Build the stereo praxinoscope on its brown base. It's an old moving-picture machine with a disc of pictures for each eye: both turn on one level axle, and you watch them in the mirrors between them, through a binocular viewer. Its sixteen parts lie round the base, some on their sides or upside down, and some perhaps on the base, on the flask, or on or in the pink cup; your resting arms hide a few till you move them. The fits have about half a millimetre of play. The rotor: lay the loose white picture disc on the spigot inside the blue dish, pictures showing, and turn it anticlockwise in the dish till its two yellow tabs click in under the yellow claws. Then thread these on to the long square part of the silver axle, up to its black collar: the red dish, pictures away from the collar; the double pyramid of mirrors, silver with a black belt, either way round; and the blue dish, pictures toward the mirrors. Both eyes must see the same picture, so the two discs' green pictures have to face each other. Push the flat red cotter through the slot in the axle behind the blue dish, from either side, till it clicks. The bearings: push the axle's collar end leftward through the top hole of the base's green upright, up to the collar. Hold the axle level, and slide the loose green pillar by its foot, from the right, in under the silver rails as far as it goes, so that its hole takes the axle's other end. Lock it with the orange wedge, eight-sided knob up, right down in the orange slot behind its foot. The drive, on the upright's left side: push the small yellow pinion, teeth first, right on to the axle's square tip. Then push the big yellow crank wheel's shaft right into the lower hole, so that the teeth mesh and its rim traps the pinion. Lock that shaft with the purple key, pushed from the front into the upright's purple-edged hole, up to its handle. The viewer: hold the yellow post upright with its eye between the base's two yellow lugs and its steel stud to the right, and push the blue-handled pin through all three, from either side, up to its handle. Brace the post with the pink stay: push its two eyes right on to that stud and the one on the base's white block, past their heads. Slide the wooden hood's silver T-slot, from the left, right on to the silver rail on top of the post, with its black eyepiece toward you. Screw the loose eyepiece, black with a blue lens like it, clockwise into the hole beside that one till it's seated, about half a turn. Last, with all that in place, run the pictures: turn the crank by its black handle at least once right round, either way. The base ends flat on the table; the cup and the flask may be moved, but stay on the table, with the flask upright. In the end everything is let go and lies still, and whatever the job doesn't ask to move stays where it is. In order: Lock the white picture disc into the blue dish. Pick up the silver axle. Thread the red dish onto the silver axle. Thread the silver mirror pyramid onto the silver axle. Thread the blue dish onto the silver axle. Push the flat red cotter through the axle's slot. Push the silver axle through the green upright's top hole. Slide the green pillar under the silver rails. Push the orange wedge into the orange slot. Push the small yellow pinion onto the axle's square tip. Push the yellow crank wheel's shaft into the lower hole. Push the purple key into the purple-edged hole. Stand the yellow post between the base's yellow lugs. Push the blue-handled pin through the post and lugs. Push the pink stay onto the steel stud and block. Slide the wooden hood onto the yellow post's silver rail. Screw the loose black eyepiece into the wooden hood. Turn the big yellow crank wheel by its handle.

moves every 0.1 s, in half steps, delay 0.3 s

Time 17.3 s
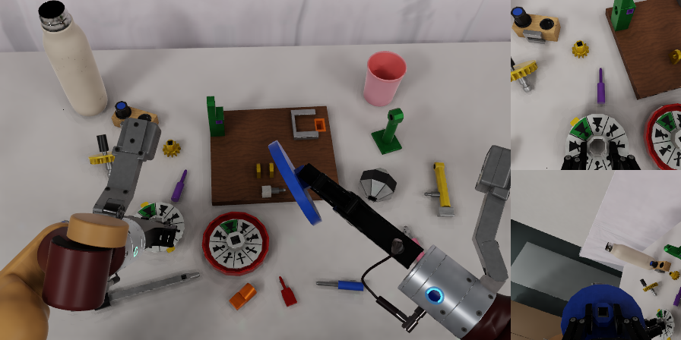C559 R513631327425501566528591530024e614643224 L464687333510583554596506473026e409630235

R488494563494486476490 L508486499513526509490
R494486556497492484490e474484564 L506488500510518507490
R490482553499488482490e469476566 L510490499510520507490
R488492563494482474490 L510482501515528511490
R491482568496480474490 L510480499517530513490
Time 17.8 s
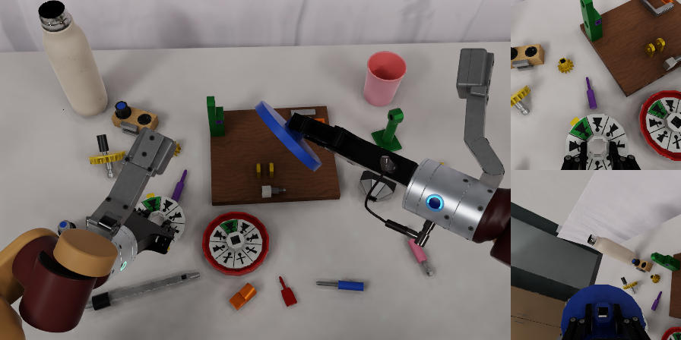C559 R511629340420517557540586530024e610638242 L466684333516579559589515457026e404625232

R492484560496480474490 L514480501517530513490
R493488544494480474490 L516480501519530513490
R494488530494478474490 L516478501519528513490
R499490518499488486490 L518480499519528513490
R499490510 L520478499521528513490
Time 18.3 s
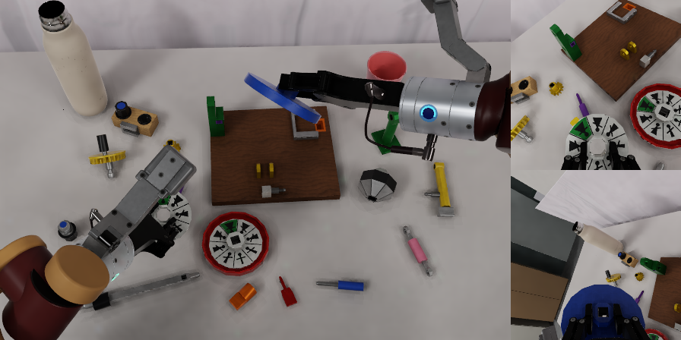C559 R508629353417542538555576534024e602627261 L469679334525571566571533438026e400619230

Re516476503 L518480499521526515490
Re518472503 L520478501521526515490
R506500504 L522478501521526515490
R502498502 L520476501521524515490
L520476501523524516490
